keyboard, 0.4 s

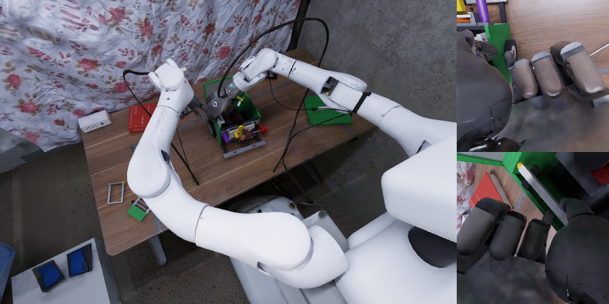R -42 799 675, -3 83 56, 97 -12 23, 17, tips -60 -148 230, -60 -174 228, -25 -142 141, -5 -144 132, 11 -151 128. L -107 709 594, 60 74 -30, -66 67 34, 48, tips -75 136 217, -76 196 221, -35 149 126, -22 154 116, -3 163 109. Camera 963, 0 86 51, 100 0 0

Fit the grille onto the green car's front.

R> r17 s12 z3 L> z2
